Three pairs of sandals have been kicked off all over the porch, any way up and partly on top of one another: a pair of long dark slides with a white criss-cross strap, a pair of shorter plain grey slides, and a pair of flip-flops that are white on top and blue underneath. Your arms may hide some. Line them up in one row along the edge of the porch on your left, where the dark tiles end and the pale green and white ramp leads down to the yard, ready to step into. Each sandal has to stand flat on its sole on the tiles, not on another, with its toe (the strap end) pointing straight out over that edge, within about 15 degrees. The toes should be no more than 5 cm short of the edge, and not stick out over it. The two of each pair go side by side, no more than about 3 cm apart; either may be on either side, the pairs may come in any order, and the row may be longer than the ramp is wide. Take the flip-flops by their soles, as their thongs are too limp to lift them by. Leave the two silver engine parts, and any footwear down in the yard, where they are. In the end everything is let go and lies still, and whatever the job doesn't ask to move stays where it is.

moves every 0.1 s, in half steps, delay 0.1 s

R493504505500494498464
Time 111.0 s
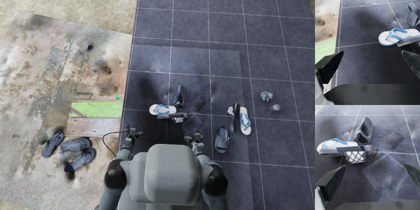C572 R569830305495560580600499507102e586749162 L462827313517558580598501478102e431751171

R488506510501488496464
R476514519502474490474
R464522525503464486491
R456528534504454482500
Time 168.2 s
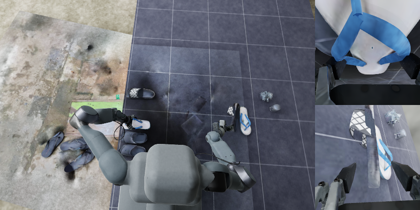C572 R661859322572554544566427481067e624762219 L459867322549587493511501599083e402718300

R546536526 L499546504
R552540527 L497552505502498500490
R550538525 L497550504
R545534519 L497544504
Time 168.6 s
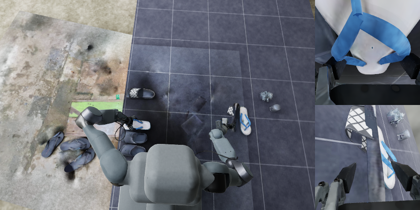C572 R670866328572554544566428481067e622764226 L459876322549587494511501599083e406725301

R530524512 L497530505
R519516506 L497520504
R505510503498500500460 L499510504500500500516
R498506502498500500460 L502504502500500500516
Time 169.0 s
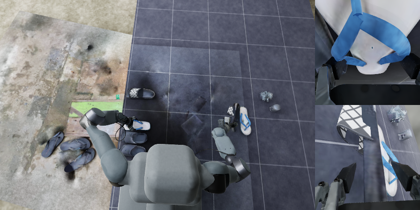C572 R676869330572554544566427481067e621765231 L459881322549587494511501599083e409730301

R494504501500500500460 L502500502500498500513
R496502499500500500462
R498502500500500500474
R498502500500500500477
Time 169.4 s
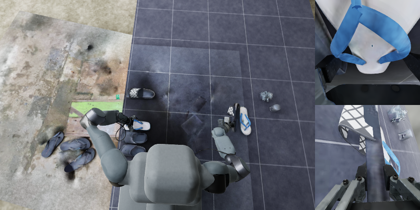C572 R675870330572554544566427481023e620766232 L459881322549587494511501599097e409731302

R498500500500500500479
R498500500500500500480
R498500500500500500480
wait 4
R500492502 L496490501
R500482502 L491482502
R498462502500500502490 L489460506500500498500
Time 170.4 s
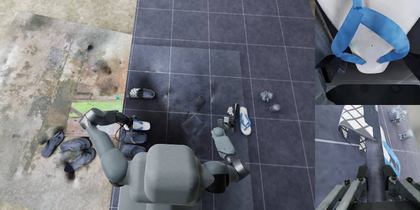C572 R674869330572554543566427481021e621765231 L459880322549587495510501600097e408729301

R496444501 L487442503
R468436508498496508490 L500426510496492489500
R441440508497494516490 L519416516494484480500
R410446512496492522490 L541418527492476470500
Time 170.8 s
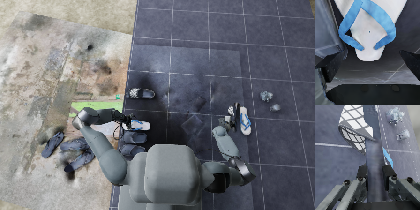C572 R671860329569558542569430484021e626760226 L457868324554584495505502600097e402722299

R389454512495492525490 L563420533490470461500e465504462
R375460511494490529490e531460496 L568424536490466461500e467516461
R376460509492488531490e535456507 L568424538490464461500
R379458512490488531490 L578420537488466459500
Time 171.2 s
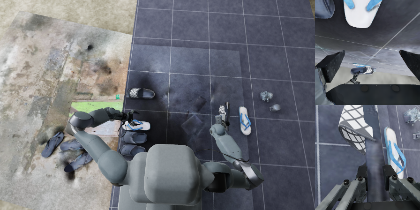C572 R648853329554574541583444491022e632753223 L469851332574567505483512598097e395721292

R374462515491488533490 L579420535488468459500
R379460514492488531490 L575422532488466459500e485530466
R383460511492490527490e536442554 L574424529488466459500e485536462
R381462510493490525490 L564434525488470461500
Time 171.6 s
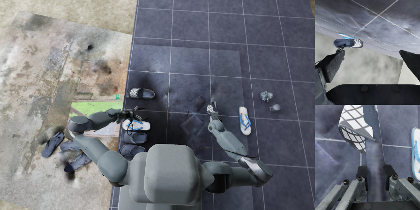C572 R625847330534586537593463500022e638744228 L483837339587546520466526590097e392725287

R380462510493490523490 L557442522491474465500
R380464508493492523490 L540462512494482478500
R382462508495492524490 L532474503497490487500e496522481
R382464508493492523490 L518484504500496492500e496518481
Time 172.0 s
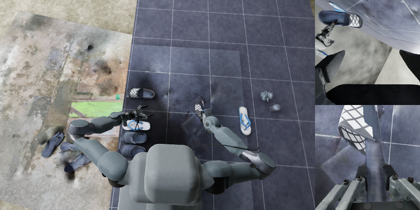C572 R597839330513594532598484507023e641738239 L493825344590527535456542580097e391730283

R378466506492490527490e498482557 L506494501
R380464510492490529490
R384464509490490531490
R380466508491490533490
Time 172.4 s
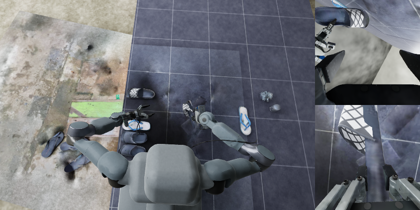C572 R572833330491596525599506514023e641736249 L495824345590525537456543579097e391732280

R386468507492492531490 Le495510485
R385470505490492531490e484490558 Le493510482
R382468506490490529490e481490561
R402472508493492525490
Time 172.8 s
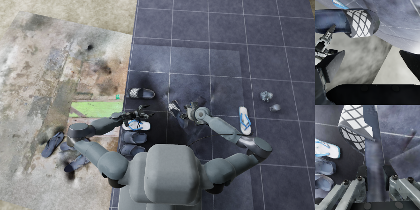C572 R546826330467593516593530519023e638735259 L495824345590524537456543579097e390734279

R417476507494496521490
R446486505493498513490
R462488506496498509490e493480533
R487496505e500478520 Le495508485
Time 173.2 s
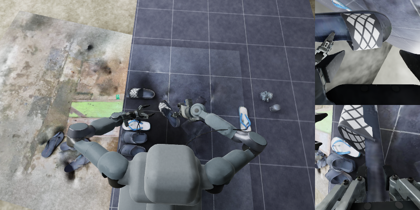C572 R531822330455589511588542521023e634736266 L495824345590524537456543579097e390734279

R499500504 Le495508487
hold
R499498504
R499498504
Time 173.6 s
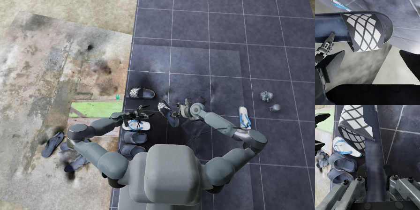C572 R529821330454588510587544521023e634733269 L495824345590524537456543579097e390735277

R499498504
hold
hold
hold
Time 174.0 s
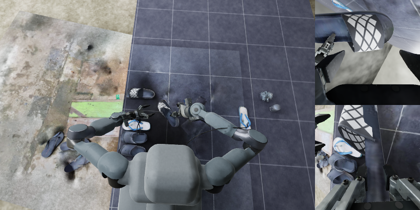C572 R529821331453588510587544521023e634733269 L495824345590524537456543579097e390735277

L506502501
L514502503
L531506508
L544508513500502500500
L555510520502504500500
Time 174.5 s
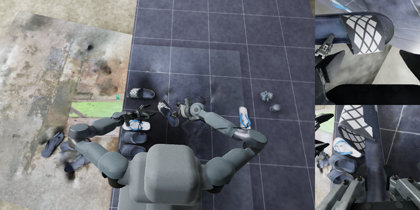C572 R529821331453588510587544520023e634733269 L499825346590525536456543579097e392737279

L560510525e533536517
L556508524e531536510
L547508518502502498500
L532508513
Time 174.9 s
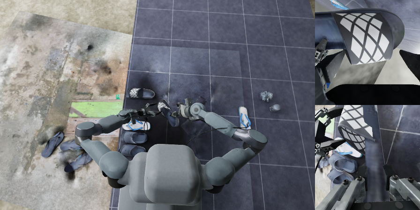C572 R529821331453588510587544520023e634733269 L509827350590525535457542580097e397742282

L521506508
L509502504500500500460
L506500501500500500460
L504500501500500500460
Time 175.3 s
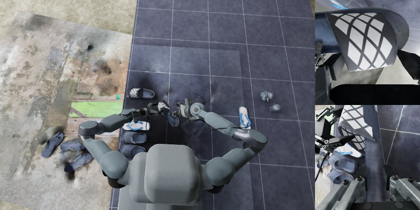C572 R529821331453588510587544520022e634733269 L513828351591524534458541581082e400744284

R498498498500498500479 L501500504500498500460
R498498498500498500480 L501500504500498500460
R498498498500498500480 L501500504500500500460
R496500497
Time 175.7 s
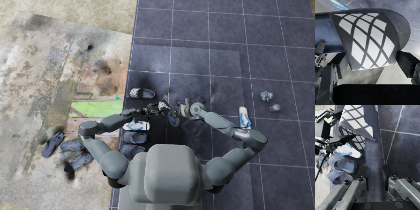C572 R530821332454588510588544520021e634733269 L514828351591524534459541581076e400744284

R496500497
R496500497
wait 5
R498498498500500502530
R498498498500500502530
R500500498500500500524
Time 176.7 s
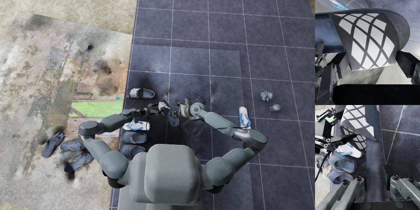C572 R529821331453588510587545521033e634733269 L513828351591524534458541581075e400744284

R509506504500502498508 L504496499
R511506506 L504496499
R509504506 L502496498
R507502506
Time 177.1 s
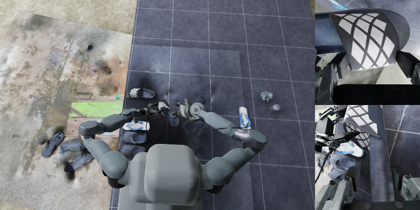C572 R528821330452587509587545521049e634733269 L513828351591524534458541581075e400744284

R505502503
R505502503
hold
R506490499
